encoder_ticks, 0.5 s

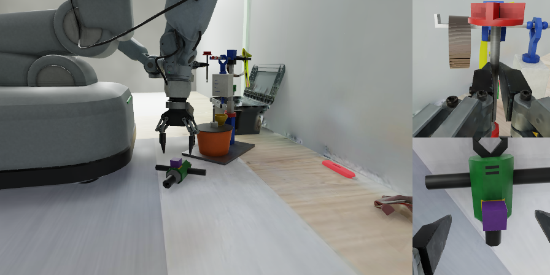R joints 4 51 -107 110 92 -40 38, 176 -205 87, -6 -11 -99, 88 -47 0, 81. L joints 97 -41 -16 -101 -35 -37 21, 348 160 336, 72 -69 0, -69 -72 1, 8. Camera 107 -903 331, 21 94 -27, 98 -22 0
2096,2625,834,3302,3099,1589,2476,81,3154,1587,1867,894,1650,1632,2292,8

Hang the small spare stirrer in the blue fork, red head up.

2099,2625,831,3302,3098,1588,2476,82,3146,1593,1864,889,1655,1652,2294,0
